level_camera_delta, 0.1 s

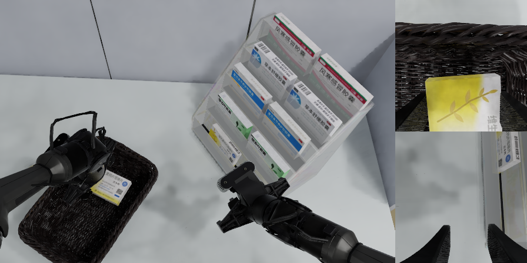R 125 747 269, -19 86 48, 82 -13 55, 35. L -217 793 331, -19 97 18, 49 -6 87, 62. Camera 897, 3 86 50, 100 -4 0

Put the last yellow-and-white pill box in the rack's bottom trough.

R500500500500500500501 L500467498501502500495
